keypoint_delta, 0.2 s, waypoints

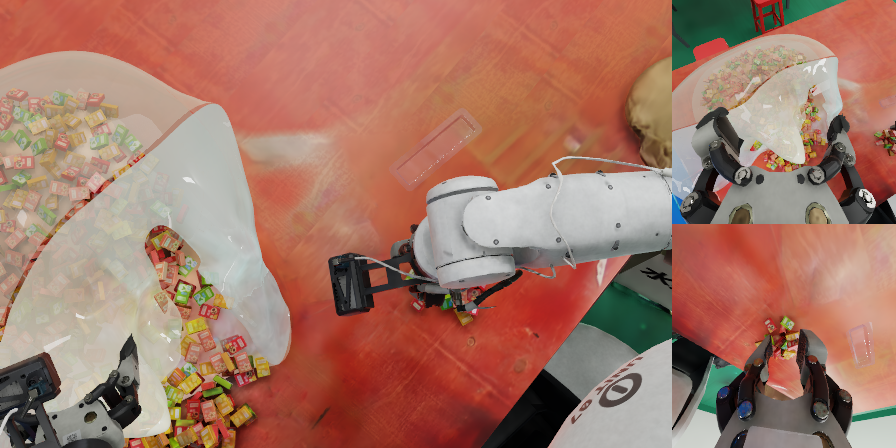R 98 1127 164, -15 99 -3, -17 0 99, 34. L -267 912 40, -33 56 76, 92 0 40, 120. Camera 1203, 0 98 20, 100 0 0

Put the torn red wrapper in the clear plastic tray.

R492510492509501505507501495
